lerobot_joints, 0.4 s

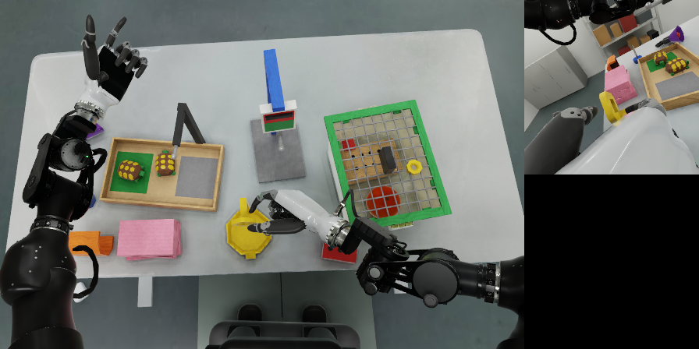R joints 48 -25 3 102 -60 -25 -11, 306 52 80, -12 96 -26, 89 -1 -46, 33, tips 30 98 225, 39 150 226, 11 109 168, -6 123 161, -22 138 155. L joints -51 20 -50 -27 -4 -26 2, 639 285 235, 62 -51 60, 63 -14 -77, 94, tips -70 60 227, -75 178 213, -16 105 170, 1 120 164, 17 134 159. Camera 160 -10 869, 29 5 -96, 1 -100 -5
{"right_j1.pos": 48.3, "right_j2.pos": -25.5, "right_j3.pos": 2.7, "right_j4.pos": 102.0, "right_j5.pos": -60.4, "right_j6.pos": -25.0, "right_j7.pos": -10.8, "right_grip.pos": 35, "right_thumb_x.pos": 29.6, "right_thumb_y.pos": 98.0, "right_thumb_z.pos": 225.1, "right_index_x.pos": 39.3, "right_index_y.pos": 149.7, "right_index_z.pos": 225.6, "right_middle_x.pos": 10.8, "right_middle_y.pos": 109.2, "right_middle_z.pos": 167.9, "right_ring_x.pos": -5.8, "right_ring_y.pos": 123.4, "right_ring_z.pos": 161.1, "right_little_x.pos": -22.4, "right_little_y.pos": 137.7, "right_little_z.pos": 155.3, "left_j1.pos": -51.2, "left_j2.pos": 19.6, "left_j3.pos": -49.8, "left_j4.pos": -26.6, "left_j5.pos": -3.6, "left_j6.pos": -26.1, "left_j7.pos": 2.4, "left_grip.pos": 100, "left_thumb_x.pos": -70.2, "left_thumb_y.pos": 60.4, "left_thumb_z.pos": 227.5, "left_index_x.pos": -75.4, "left_index_y.pos": 178.4, "left_index_z.pos": 213.1, "left_middle_x.pos": -15.7, "left_middle_y.pos": 105.2, "left_middle_z.pos": 169.9, "left_ring_x.pos": 0.8, "left_ring_y.pos": 120.2, "left_ring_z.pos": 164.3, "left_little_x.pos": 17.5, "left_little_y.pos": 134.2, "left_little_z.pos": 158.6}

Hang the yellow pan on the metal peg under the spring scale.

{"right_j1.pos": 48.3, "right_j2.pos": -24.3, "right_j3.pos": 2.6, "right_j4.pos": 101.2, "right_j5.pos": -60.5, "right_j6.pos": -25.3, "right_j7.pos": -11.3, "right_grip.pos": 0, "right_thumb_x.pos": 19.0, "right_thumb_y.pos": 108.5, "right_thumb_z.pos": 219.5, "right_index_x.pos": 32.2, "right_index_y.pos": 137.6, "right_index_z.pos": 223.2, "right_middle_x.pos": 10.8, "right_middle_y.pos": 109.2, "right_middle_z.pos": 167.9, "right_ring_x.pos": -5.8, "right_ring_y.pos": 123.4, "right_ring_z.pos": 161.1, "right_little_x.pos": -22.4, "right_little_y.pos": 137.7, "right_little_z.pos": 155.3, "left_j1.pos": -51.2, "left_j2.pos": 19.6, "left_j3.pos": -49.8, "left_j4.pos": -26.6, "left_j5.pos": -3.6, "left_j6.pos": -26.1, "left_j7.pos": 2.4, "left_grip.pos": 100, "left_thumb_x.pos": -70.2, "left_thumb_y.pos": 60.4, "left_thumb_z.pos": 227.5, "left_index_x.pos": -75.4, "left_index_y.pos": 178.4, "left_index_z.pos": 213.1, "left_middle_x.pos": -15.7, "left_middle_y.pos": 105.2, "left_middle_z.pos": 169.9, "left_ring_x.pos": 0.8, "left_ring_y.pos": 120.2, "left_ring_z.pos": 164.3, "left_little_x.pos": 17.5, "left_little_y.pos": 134.2, "left_little_z.pos": 158.6}
